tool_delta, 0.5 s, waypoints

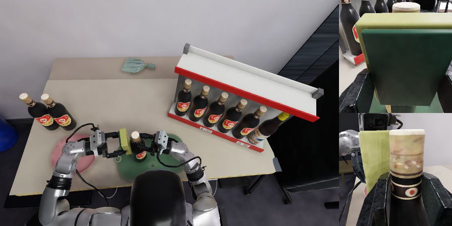R -71 644 249, -97 -18 16, 17 0 99, 28. L -110 653 239, 97 11 24, 24 -1 -97, 57. Camera 855, 7 87 49, 100 -8 0

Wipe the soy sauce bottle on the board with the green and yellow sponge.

R489502500499497502472 L403498512501496500459
